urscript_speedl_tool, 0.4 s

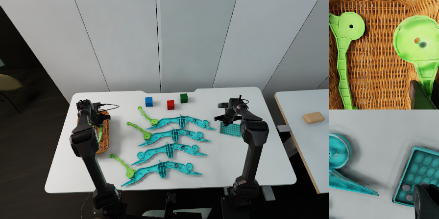R 370 1048 587, -1 100 -2, 100 1 3, 9. L -405 991 557, 6 100 4, 99 -6 15, 14. Camera 1095, -1 83 56, 100 2 0

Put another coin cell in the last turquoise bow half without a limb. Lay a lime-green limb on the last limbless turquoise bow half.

speedl(in_tool([-0.010, -0.100, -0.004, 0.00, 0.00, -0.42]), a=5) # right
rq_move(255) # right
speedl(in_tool([-0.032, 0.068, -0.009, 0.02, -0.06, 0.69]), a=5) # left
rq_move(255) # left
